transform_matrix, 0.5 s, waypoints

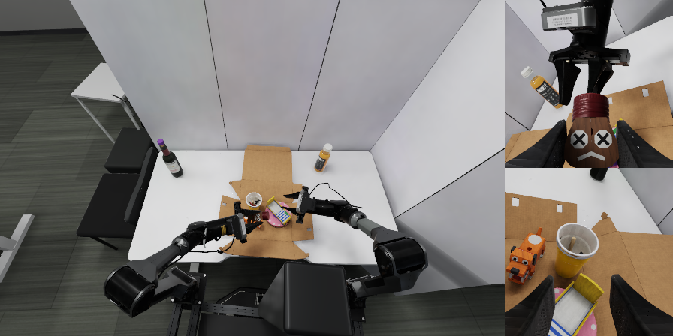R 299 -67 184, 33 83 -45, 93 -21 29, 40. L 212 44 239, 37 -88 -28, -82 -18 -54, 35. Camera -83 47 1022, 55 3 -84, 3 -100 -1
right matrix: -0.149 0.933 0.328 0.299 0.512 -0.212 0.833 -0.067 0.846 0.292 -0.446 0.184; gripper: 0.040
left matrix: -0.428 -0.823 0.374 0.212 -0.435 -0.175 -0.883 0.044 0.792 -0.541 -0.283 0.239; gripper: 0.035

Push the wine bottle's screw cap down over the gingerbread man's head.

right matrix: -0.257 0.889 0.380 0.351 0.563 -0.182 0.806 -0.100 0.786 0.421 -0.453 0.124; gripper: 0.030
left matrix: -0.169 -0.824 0.540 0.238 -0.503 -0.399 -0.767 0.023 0.847 -0.401 -0.347 0.213; gripper: 0.033
